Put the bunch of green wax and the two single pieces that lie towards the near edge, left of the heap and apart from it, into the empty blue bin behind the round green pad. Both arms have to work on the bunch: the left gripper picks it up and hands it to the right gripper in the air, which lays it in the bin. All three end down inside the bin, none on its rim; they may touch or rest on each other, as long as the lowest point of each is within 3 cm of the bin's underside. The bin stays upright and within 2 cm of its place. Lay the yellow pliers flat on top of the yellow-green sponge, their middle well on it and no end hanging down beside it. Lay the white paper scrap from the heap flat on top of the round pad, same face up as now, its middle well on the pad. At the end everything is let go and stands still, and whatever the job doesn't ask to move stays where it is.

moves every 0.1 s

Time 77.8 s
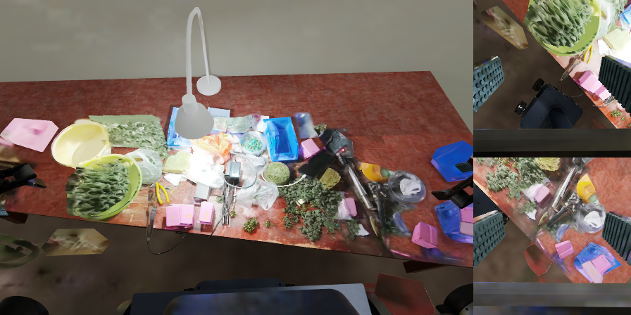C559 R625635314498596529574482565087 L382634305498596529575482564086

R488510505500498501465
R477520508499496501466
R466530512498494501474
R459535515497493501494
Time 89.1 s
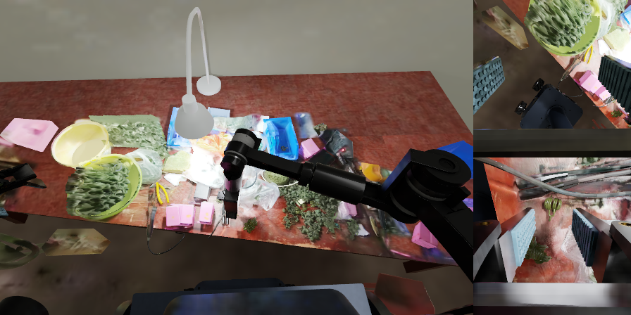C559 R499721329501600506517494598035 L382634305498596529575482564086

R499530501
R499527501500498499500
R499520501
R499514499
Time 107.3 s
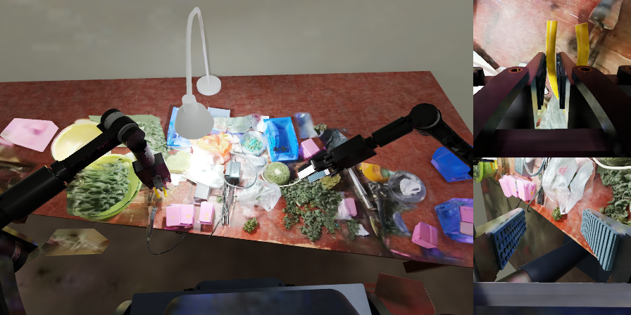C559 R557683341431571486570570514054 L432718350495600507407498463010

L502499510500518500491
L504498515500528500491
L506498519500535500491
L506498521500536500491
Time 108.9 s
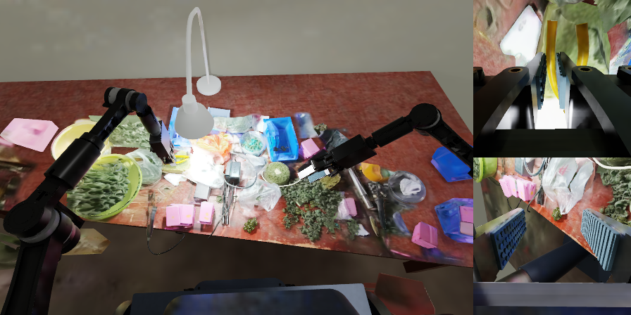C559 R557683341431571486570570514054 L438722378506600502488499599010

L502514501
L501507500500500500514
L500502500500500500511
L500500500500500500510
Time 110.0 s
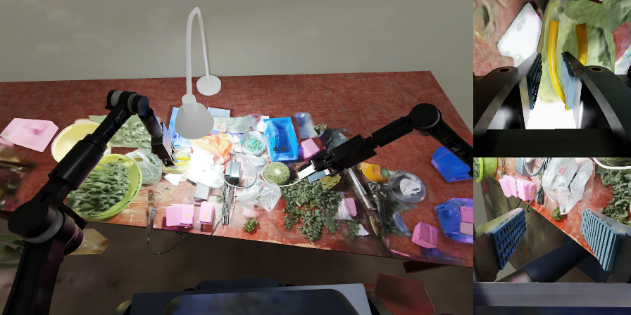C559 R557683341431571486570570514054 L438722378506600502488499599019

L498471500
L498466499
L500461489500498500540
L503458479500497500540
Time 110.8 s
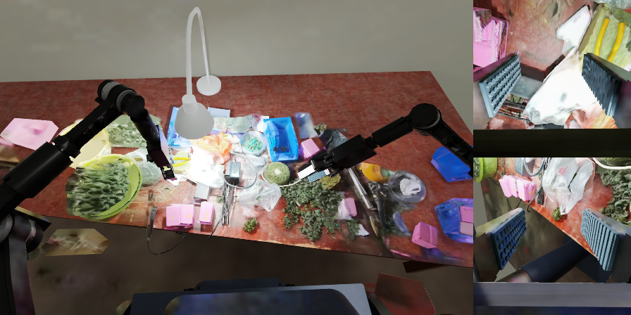C559 R557683341431571486570570514054 L444702356505600502474499596061

L515496449499491501500
L518496449499491501500
L525496452500491501500
L531497456500491501500
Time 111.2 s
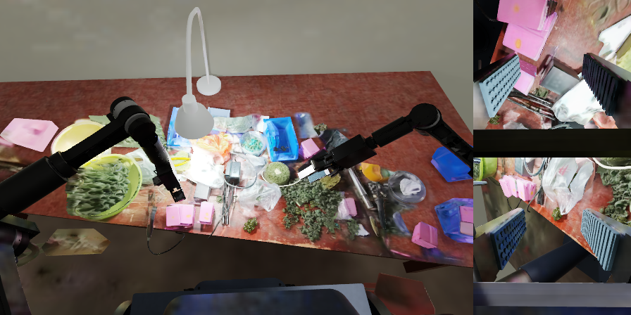C559 R557683341431571486570570514054 L454700336503600502459499591061

L538499462499490501500
L544500468499489501500
L549502475499489501500
L552502480499490501500
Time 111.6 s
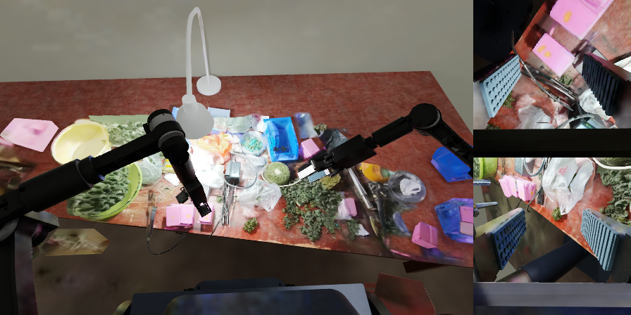C559 R557683341431571486570570514054 L473700324502600502444500583061

L553503483500490501500
L554504484500489501500
L553510486499489501500
L552516487499490501500
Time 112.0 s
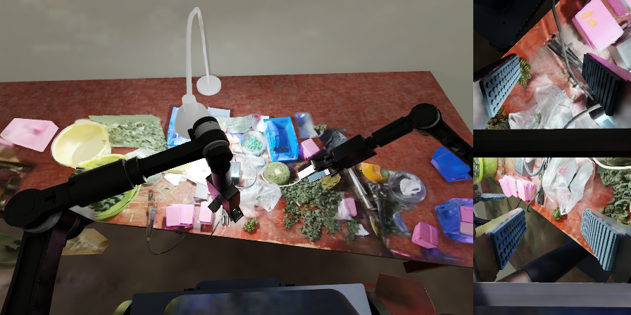C559 R557683341431571486570570514054 L493702320500600501431499573061

L547526489500495501500
L543534490
L531532493
L521526495
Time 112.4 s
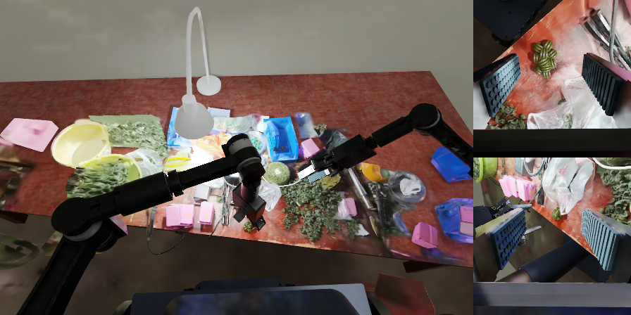C559 R557683341431571486570570514054 L511715317499600501428499570061

L510514498
L503504499
hold
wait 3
L501512500499501499494
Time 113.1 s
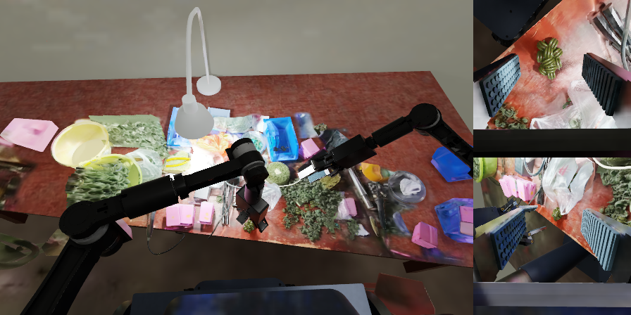C559 R557683341431571486570570514054 L512718316499600501428499570061

L501523499499502499494
L502530498
L502532499500502500500
L502524499
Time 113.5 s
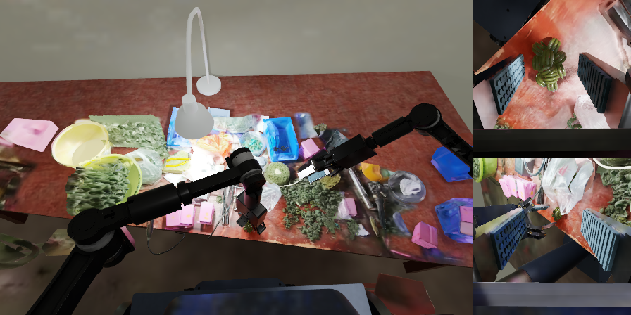C559 R557683341431571486570570514054 L513729317500600501430500572053

L501515499
L500512499
L500512500
L500506500500500500460
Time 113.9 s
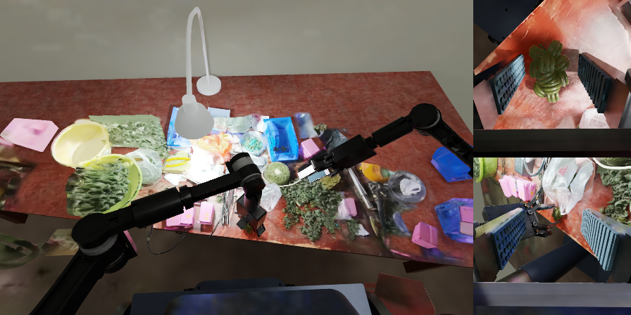C559 R557683341431571486570570514054 L513735317500600500431500572048

L500501499500500500460
L500500500500500500460
L500500500500500500462
L500500500500500500462
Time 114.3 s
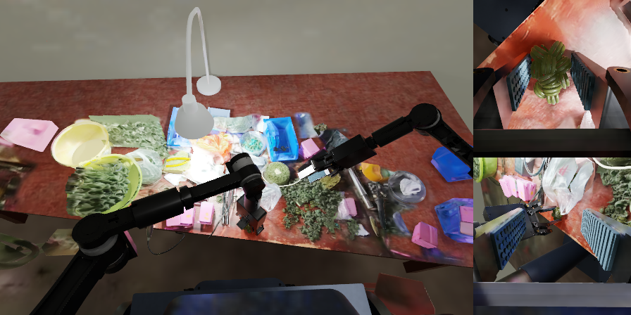C559 R557683341431571486570570514054 L513735316500600500431500572039

L500500500500500500462
L500496500
L500493500
L500485500
L500479500
L500477501
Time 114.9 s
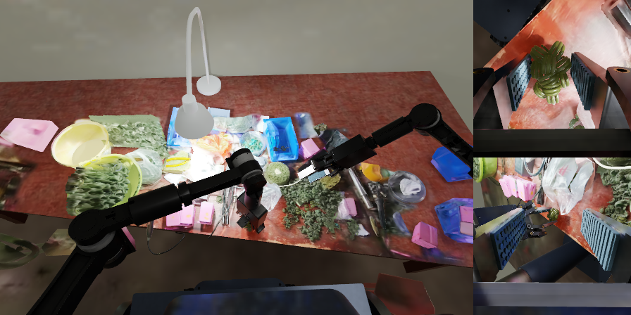C559 R557683341431571486570570514054 L513728316500600500431500572039

L500479500
L500488500
L500496500
hold
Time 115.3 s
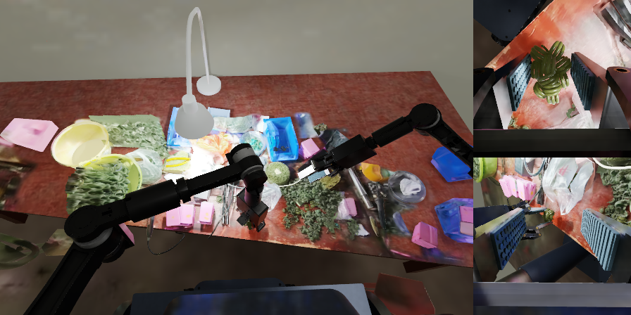C559 R557683341431571486570570514054 L513724317500600501431500572039

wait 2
R490499497 L500487502502503496490
R479499495 L501474504504507491490
R467499492 L501467512508511484490
R459499491 L502466517510514480490
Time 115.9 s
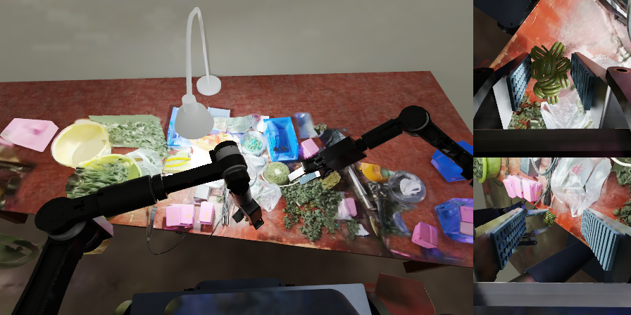C559 R549682339431571487569571514054 L514715318514599506439503579039

R457499490 L502470520511516477490
R457499490 L504475522512518475490
R466500492 L503478523512517475490
R475500494 L503478523512516475490
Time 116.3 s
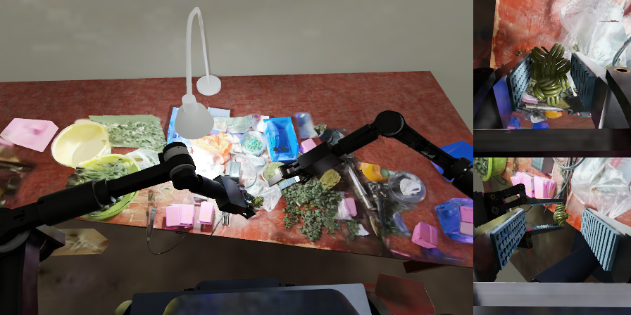C559 R532682334431571486569571514054 L517704326550585515466503594039

R488500497 L502483519509512480490
R497500499 L500488514505508486490
L500494506502504493490
L500499502
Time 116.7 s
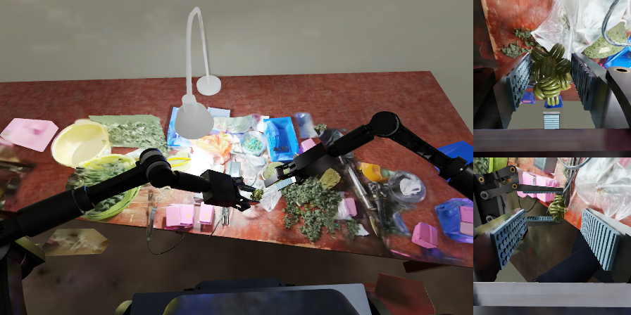C559 R529682334431571486569571514054 L517698331569571514480499598039

hold
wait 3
R492508499
R485516498
R481521496
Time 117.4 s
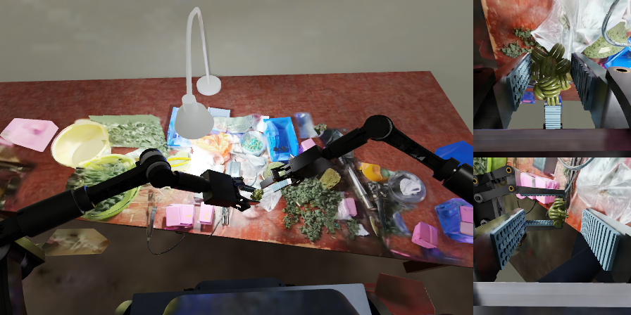C559 R525686333431571486569571514054 L518698331569571514480500598039

R480522496
R484517496
R489511497
R492509498
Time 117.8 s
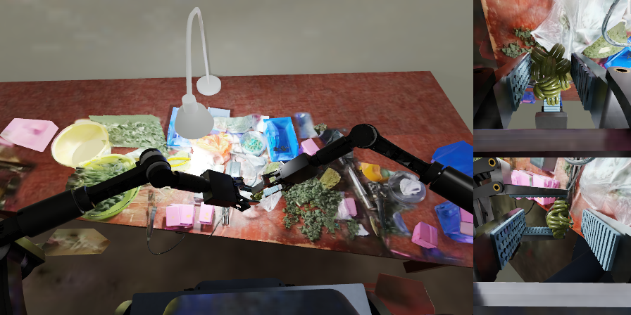C559 R520692332431571486569571515054 L518698331569571514480500598039

R491509498
R495505499500500500460
R498501499500500500460
R500500500500500500460
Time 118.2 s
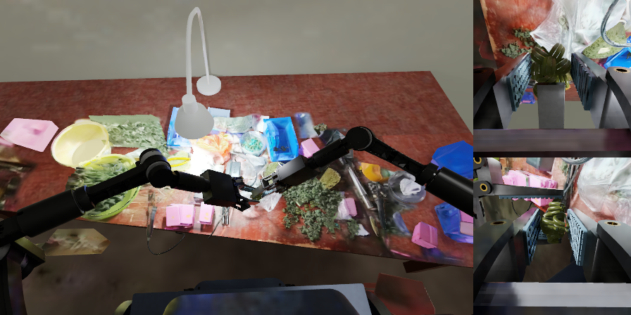C559 R518695332431571487570570515025 L517698332569571515480499598039

R500500501500501500474
R499499499500500500476
R500499500500500500476
R499500500500500500476
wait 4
L500500500500500500523
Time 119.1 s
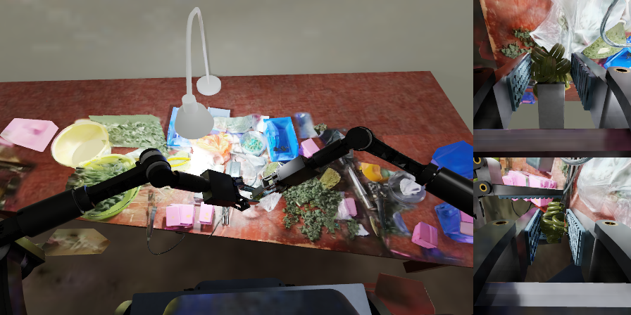C559 R518695332431571487570570515024 L517698332569571515480499598039

L500500500500500500523
L499500500500500500521
L499500500500500500509
L487494498
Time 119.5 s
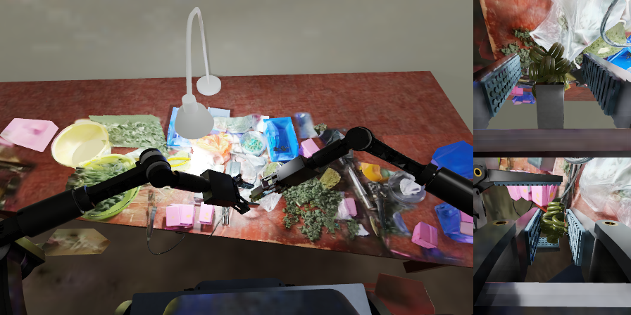C559 R518695332431571487570570514024 L517698331569571514480500598060

L476488496
L462483495500499501500
L453480493499499502500
R508497511500509500490 L449479492498499507500
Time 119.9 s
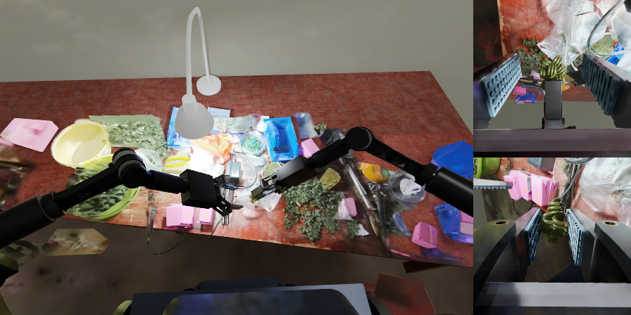C559 R518694332431571488570570512024 L501691328566573514479500598060

R516495523500518500490 L449479492498499512500
R526495538500527499490 L451479491499500513500
R531494545499532499490 L450479492499500512500
R531497546500533499490 L450479492498500512500
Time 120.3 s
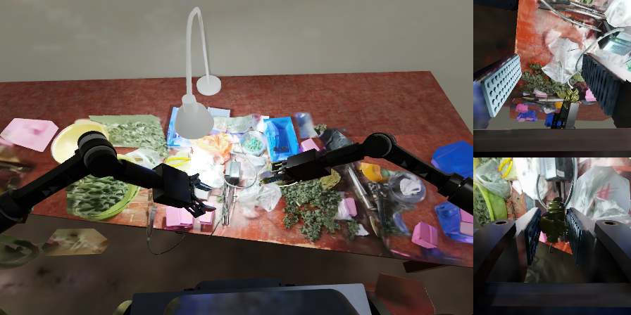C559 R526692346431571511570570486024 L482684323554583512479500598060

R528501543501532499490 L451479491498500512500
R526505544501533499490 L461483493498500509500
R525507545501535498490 L470487495499500507500
R523509544501534497490 L485494497500500504500
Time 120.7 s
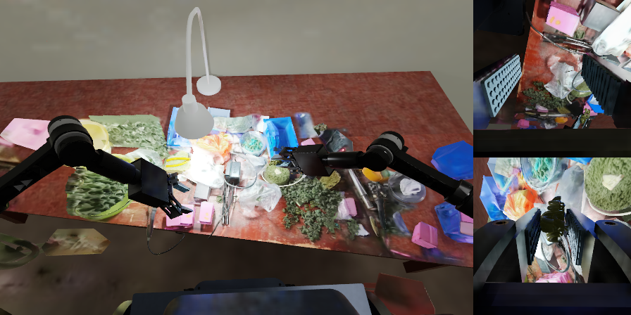C559 R538695367450573546551568447024 L465676320541591509479500598060

R513505528502520498490 L496498500
R515505531502521498490
R521510541499532499490
R521511546500535497490
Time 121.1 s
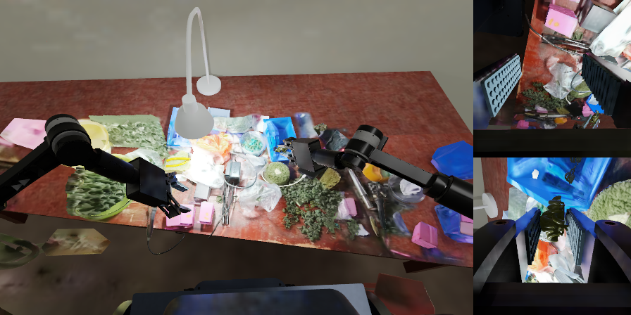C559 R546698382474574562525567430024 L464676320541591509479499598060

R515515543500529497490
R510519541500523498490
R505529540500512499490
R500536539
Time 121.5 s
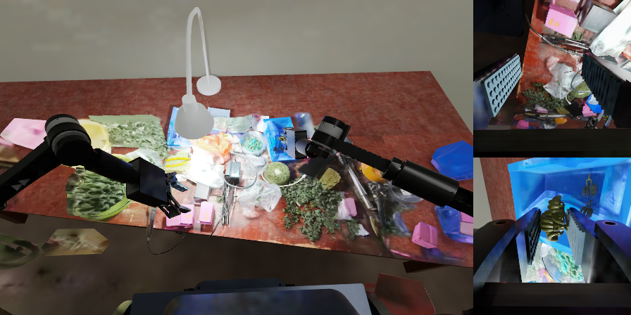C559 R550706399493574567507567426024 L464676320541591509479499598060

R499540537
R497541535
R496532525
R497522517
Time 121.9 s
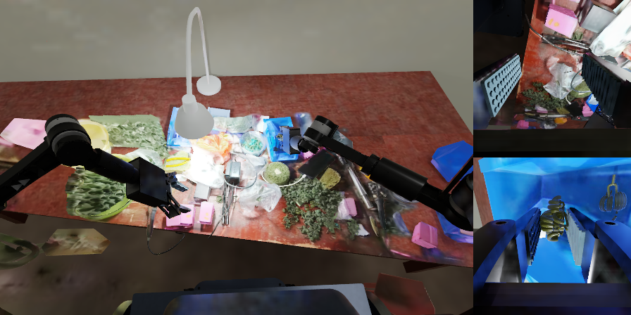C559 R550722414494574567507567426024 L464676320541591509479499598060

R497516513
R498513511
R498507505500500500518
R499502501500500500518
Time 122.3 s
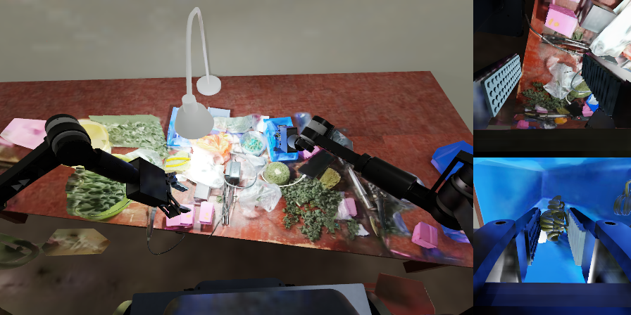C559 R549726418494574567507567426029 L464676320541591509479499598060

R500500500500500500517
R500500500500500500508
hold
hold
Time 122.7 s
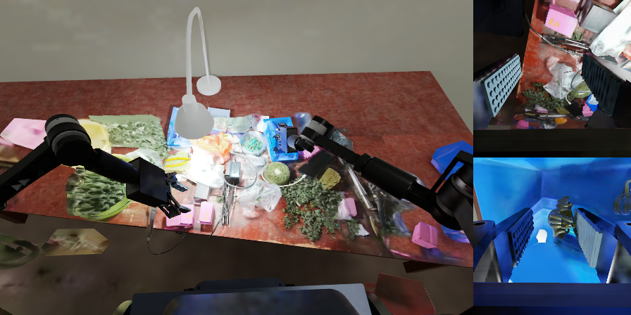C559 R549726418494574567507567426040 L464676320541591509479499598060

R500494494
R500488489
R502482484
R503478482
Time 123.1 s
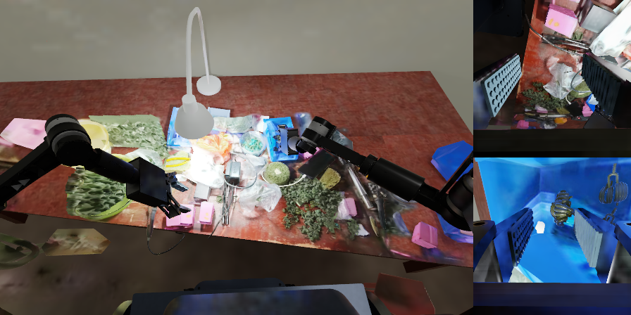C559 R548721412493574567507567426040 L464676320541591509479499598060

R503470474
R504462467
R508460466
R512460466
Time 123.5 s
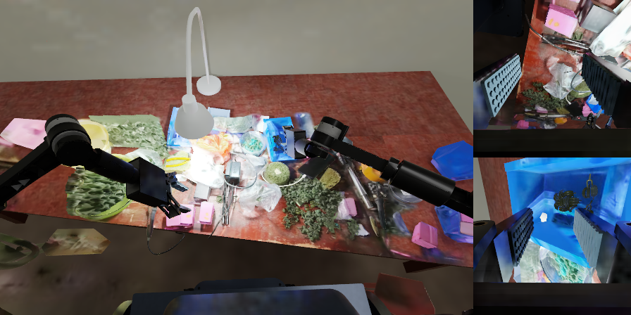C559 R550708400493574567507567426040 L464676320541591509479499598060

R523465468500501500529
R532469471500501500529
R541473475500501500523
R544476477501500500507
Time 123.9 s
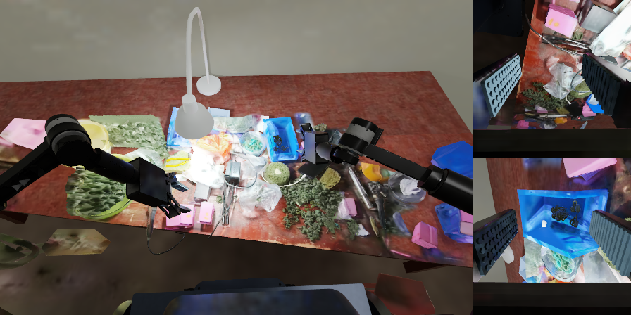C559 R564693386493574567507567426069 L464676320541591509479499598060

R537483482
R529487486
R515493493
R506497499
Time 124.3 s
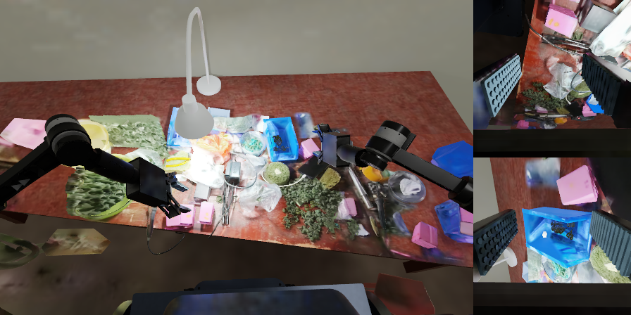C559 R574689382494574567506567426069 L464676320541591509479499598060

hold
hold
hold
hold
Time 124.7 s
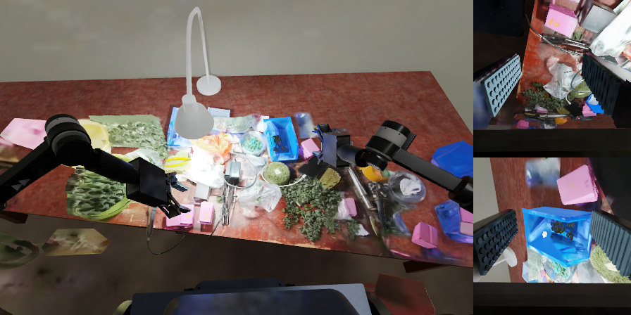C559 R574689382494574567506567426069 L464676320541591509479499598060

hold
hold
hold
hold
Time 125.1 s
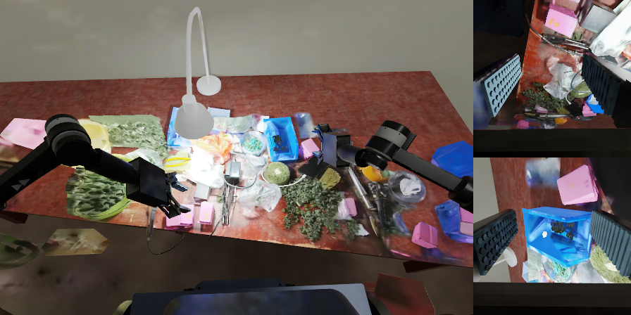C559 R574689382494574567506567426069 L464676320541591509479499598060

hold
hold
hold
hold
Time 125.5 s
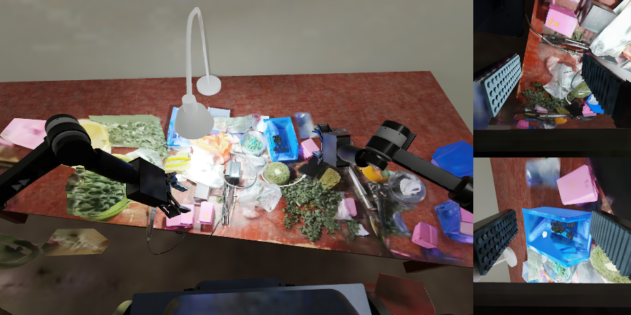C559 R574689382494574567506567426069 L464676320541591509479499598060

done
